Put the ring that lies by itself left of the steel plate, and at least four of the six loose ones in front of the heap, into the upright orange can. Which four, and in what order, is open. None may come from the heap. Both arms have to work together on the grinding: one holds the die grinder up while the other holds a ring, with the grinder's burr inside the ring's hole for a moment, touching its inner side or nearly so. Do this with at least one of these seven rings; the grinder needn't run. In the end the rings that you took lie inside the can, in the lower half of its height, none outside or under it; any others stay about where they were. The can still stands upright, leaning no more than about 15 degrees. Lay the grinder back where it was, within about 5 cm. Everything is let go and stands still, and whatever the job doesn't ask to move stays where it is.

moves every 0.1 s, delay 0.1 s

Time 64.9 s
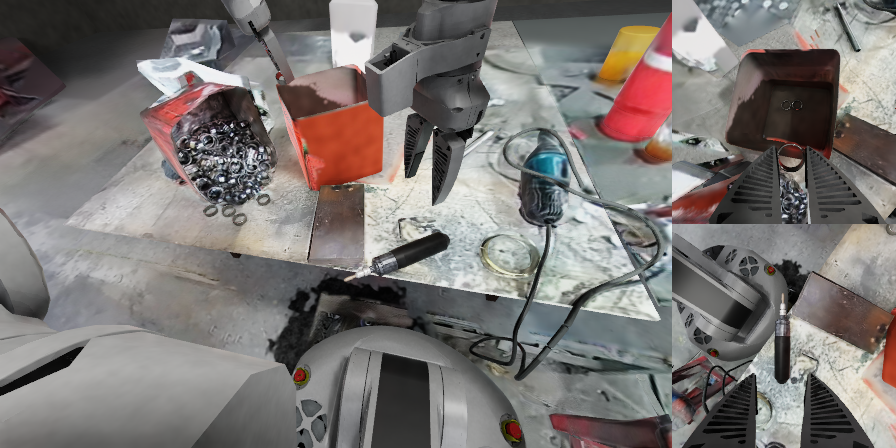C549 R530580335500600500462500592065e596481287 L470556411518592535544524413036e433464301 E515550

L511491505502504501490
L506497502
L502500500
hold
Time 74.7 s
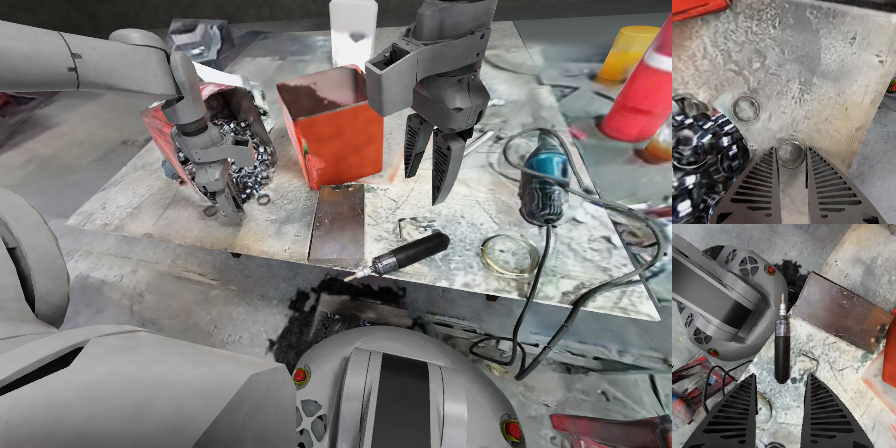C549 R530580335500600500462500592065e596481287 L425624373497600500511500401037e404495305 E515550

L521445506504499498490
L527445508504499497490
L533447509504498497490e511472493
L534450510504498497490e515471495
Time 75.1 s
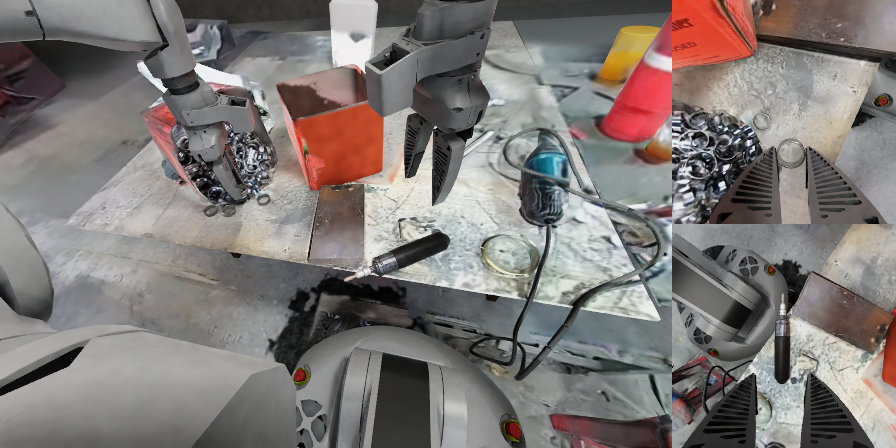C549 R530580335500600500462500592065e596481287 L434604375501600503513503401037e404488300 E515550

L535451515506499498490
L536454516506498497490
L537458516505498497490
L537460518505497497490e524477502
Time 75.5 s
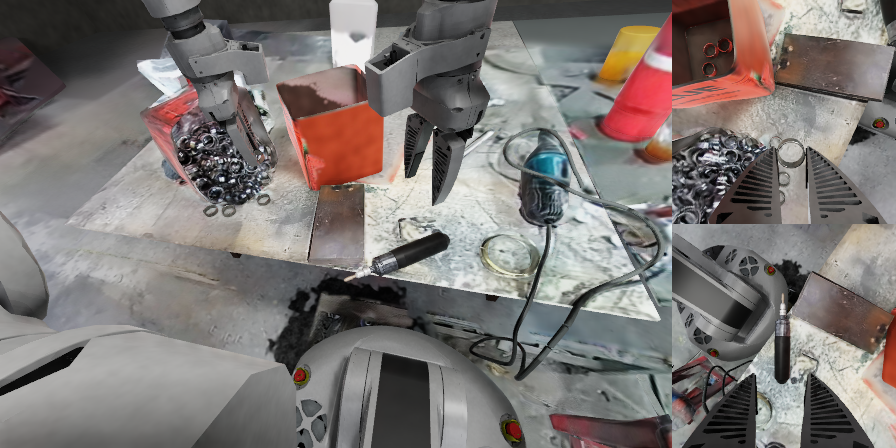C549 R530580335500600500462500592065e596481287 L449585380506599511516509402037e410478299 E515550

L537463520505497497490e526478502
L537461523506497497490
L537463524506497496490
L536465524506497496490
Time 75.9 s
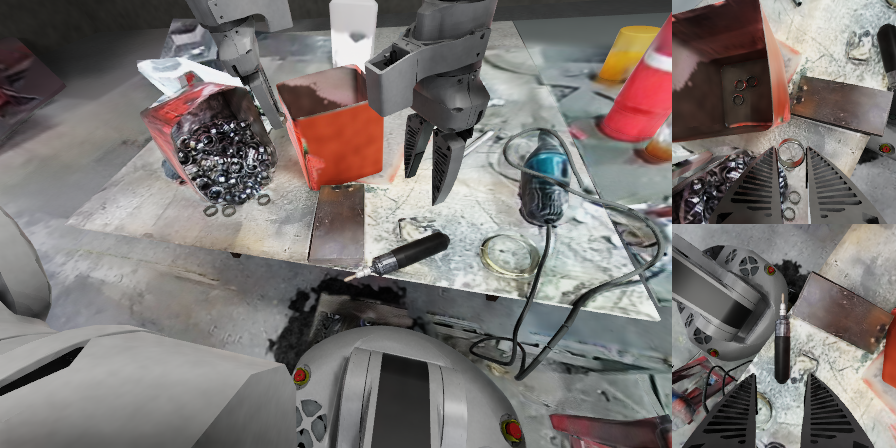C549 R530580335500600500462500592065e596481287 L466569388512598518520516403037e419471300 E515550

L536467526506497496490
L537467528506497495490
L536469529506497495490
L534470529506497495490e528492507
